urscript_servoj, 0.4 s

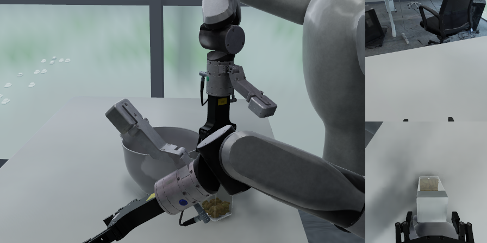R joints 106 17 -109 -111 30 45 61, 282 8 153, 1 3 -100, 73 68 3, 68. L joints 5 25 -20 -115 -6 57 -37, 464 348 148, 79 -20 -59, -24 -97 0, 69. Camera 288 1036 568, 7 -95 -32, -100 -7 0
servoj([1.8555, 0.3036, -1.9073, -1.9404, 0.5170, 0.7790, 1.0565]) # right
rq_move(4) # right
servoj([0.0911, 0.4358, -0.3489, -2.0027, -0.1053, 0.9909, -0.6452]) # left
rq_move(0) # left

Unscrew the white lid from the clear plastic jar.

servoj([1.8571, 0.2641, -1.9484, -1.9181, 0.5440, 0.7783, 1.0242]) # right
rq_move(1) # right
